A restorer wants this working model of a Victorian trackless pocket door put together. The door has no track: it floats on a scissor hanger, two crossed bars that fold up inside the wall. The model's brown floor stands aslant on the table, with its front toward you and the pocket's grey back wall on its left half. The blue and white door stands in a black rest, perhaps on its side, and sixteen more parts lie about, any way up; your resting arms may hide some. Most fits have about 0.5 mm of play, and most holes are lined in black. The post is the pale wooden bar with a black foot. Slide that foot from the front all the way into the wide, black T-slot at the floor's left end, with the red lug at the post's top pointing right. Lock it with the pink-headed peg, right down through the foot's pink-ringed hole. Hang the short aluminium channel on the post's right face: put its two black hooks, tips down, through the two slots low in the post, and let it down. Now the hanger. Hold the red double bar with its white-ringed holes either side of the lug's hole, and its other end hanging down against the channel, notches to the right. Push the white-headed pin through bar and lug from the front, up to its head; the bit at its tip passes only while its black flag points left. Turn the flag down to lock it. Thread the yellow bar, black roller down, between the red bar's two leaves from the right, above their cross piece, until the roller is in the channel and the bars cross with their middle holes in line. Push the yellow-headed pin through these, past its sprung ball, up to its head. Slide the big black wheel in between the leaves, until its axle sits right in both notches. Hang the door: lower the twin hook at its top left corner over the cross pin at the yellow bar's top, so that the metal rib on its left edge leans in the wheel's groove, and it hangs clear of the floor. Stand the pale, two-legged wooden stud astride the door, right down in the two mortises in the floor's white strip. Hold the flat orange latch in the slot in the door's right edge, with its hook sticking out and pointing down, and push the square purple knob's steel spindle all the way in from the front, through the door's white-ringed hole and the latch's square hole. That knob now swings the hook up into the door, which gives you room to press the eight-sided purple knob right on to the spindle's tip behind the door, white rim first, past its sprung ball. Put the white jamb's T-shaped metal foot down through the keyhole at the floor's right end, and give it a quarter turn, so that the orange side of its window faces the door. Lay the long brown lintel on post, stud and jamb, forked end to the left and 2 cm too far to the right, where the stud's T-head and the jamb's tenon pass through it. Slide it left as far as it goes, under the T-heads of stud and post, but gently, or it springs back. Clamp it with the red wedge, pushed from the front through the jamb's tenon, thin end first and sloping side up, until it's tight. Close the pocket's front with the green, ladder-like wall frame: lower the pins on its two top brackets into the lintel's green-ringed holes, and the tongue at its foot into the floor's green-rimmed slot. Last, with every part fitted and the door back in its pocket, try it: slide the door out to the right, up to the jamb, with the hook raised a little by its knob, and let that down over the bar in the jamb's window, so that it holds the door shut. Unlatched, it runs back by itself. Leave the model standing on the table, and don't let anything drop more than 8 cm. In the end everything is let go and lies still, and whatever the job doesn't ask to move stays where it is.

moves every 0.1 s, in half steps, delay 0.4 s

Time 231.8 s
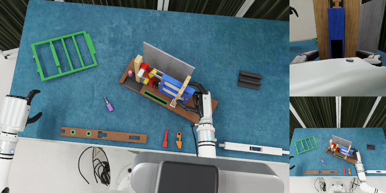C578 R535739306413500549549501587067e592710206 L408729296538579548509445583074e379664218

R498506500e504494514
R500506498
R500506498
R500506498
R500506498
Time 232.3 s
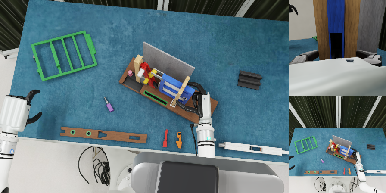C578 R535741306413501549549501587067e592710206 L408729296538579548509445583074e379664218

R500506498
R500506498
R500504498
R500504498
R500504498
R500504498
R500504498
R500504498
R500504500500500500514
R500504500500500500506
R500504500500500500505
R500504500
R500504500
R500504500
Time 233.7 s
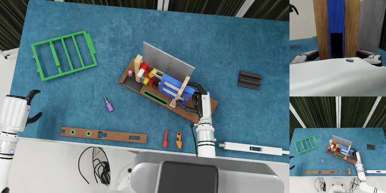C578 R535741306413501549549501587068e592709207 L408729296538579548509445583074e379664218

R500504500498502500511
R500504500498502500511
R500504500498500502505
R498492502
R500490502
R500490504
